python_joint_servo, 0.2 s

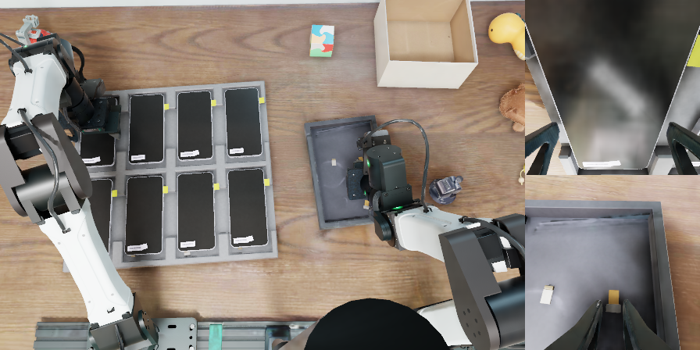R joints 15 93 24 23 5 6, 341 -183 20, 69 7 -72, 11 -99 1, 20. L joints 17 138 113 -72 -1 15, 411 387 21, -12 -1 -99, 6 -100 0, 92. Camera 18 15 885, 33 1 -94, 0 -100 -2
right.servo_j([0.253, 1.625, 0.425, 0.398, 0.093, 0.102])
right.gripper.move(0.020)
left.servo_j([0.297, 2.409, 1.964, -1.249, -0.025, 0.255])
left.gripper.move(0.092)

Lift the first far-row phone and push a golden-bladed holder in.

right.servo_j([0.255, 1.626, 0.421, 0.403, 0.093, 0.102])
right.gripper.move(0.000)
left.servo_j([0.297, 2.409, 1.963, -1.249, -0.024, 0.255])
left.gripper.move(0.060)
